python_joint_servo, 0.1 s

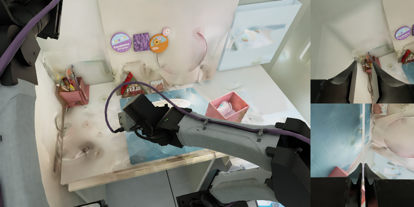R joints 43 68 41 -26 37 -55, 279 -83 137, 76 -11 -64, 64 -4 77, 2. L joints 0 72 106 -44 8 26, 342 161 484, 98 -15 -16, -20 -89 -41, 26. Camera -114 32 702, 60 -13 -79, -22 -98 -1
right.servo_j([0.744, 1.184, 0.712, -0.459, 0.643, -0.956])
right.gripper.move(0.002)
left.servo_j([-0.005, 1.256, 1.854, -0.761, 0.148, 0.453])
left.gripper.move(0.026)

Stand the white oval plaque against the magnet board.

right.servo_j([0.550, 1.267, 0.858, -0.557, 0.585, -1.157])
right.gripper.move(0.000)
